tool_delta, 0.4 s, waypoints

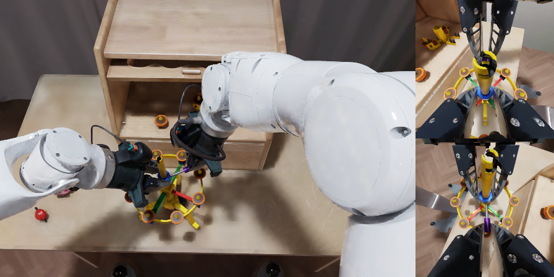R -39 653 324, -34 93 -12, -35 -1 94, 12. L -101 662 299, 61 76 23, 36 -1 -93, 27. Camera 861, 0 85 52, 100 0 0

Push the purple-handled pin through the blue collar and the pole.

R511499504500501500488 L502499499500501500473
